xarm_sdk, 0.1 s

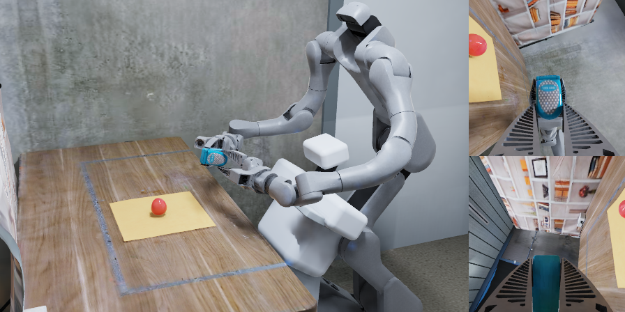R 545 -13 200, 55 82 17, 24 4 -97, 53. L 496 24 190, 31 -95 3, -24 -4 97, 48. Camera 1064 1685 845, -32 -88 -34, -94 34 0
right.set_servo_cartesian([545.2, -13.2, 200.1, -79.9, -10.0, -35.8])
right.set_gripper_position(377)
left.set_servo_cartesian([495.6, 23.7, 189.7, 88.1, -14.0, 18.2])
left.set_gripper_position(340)

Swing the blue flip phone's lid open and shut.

right.set_servo_cartesian([545.2, -13.1, 200.1, -79.9, -10.0, -35.8])
right.set_gripper_position(296)
left.set_servo_cartesian([496.6, 16.8, 189.8, 87.9, -14.1, 18.5])
left.set_gripper_position(320)
